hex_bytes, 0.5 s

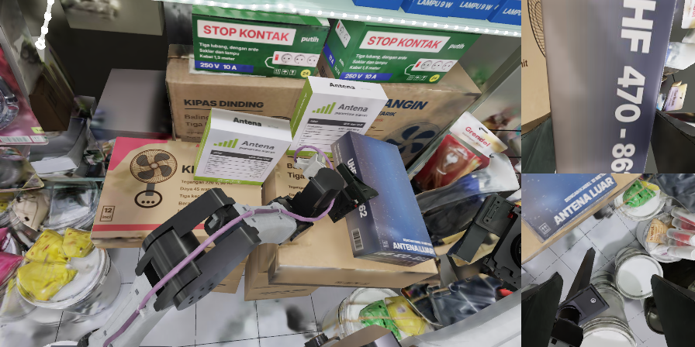R 414 392 139, 33 84 44, 83 -3 -56, 86. L 337 565 351, 81 25 54, 28 -96 2, 74. Camera 914, 12 81 57, 99 -15 0

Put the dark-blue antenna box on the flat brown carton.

8008008008008008000177BC6428408D980486C019
